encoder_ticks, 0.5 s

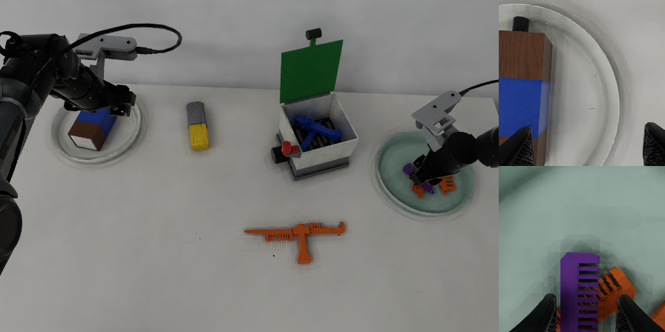R joints -6 128 -96 13 55 -53, 486 -276 27, 18 12 -98, 63 -78 2, 36. L joints 0 127 -113 -5 57 8, 536 328 104, 35 -4 -93, -7 -100 2, 63. Camera 89 31 688, 50 4 -86, 7 -100 0
1978,3501,951,2200,2674,1443,36,2053,3494,759,1993,2698,2142,63

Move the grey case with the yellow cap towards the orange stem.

1978,3506,955,2211,2671,1430,36,1929,3510,710,2081,2703,1879,63
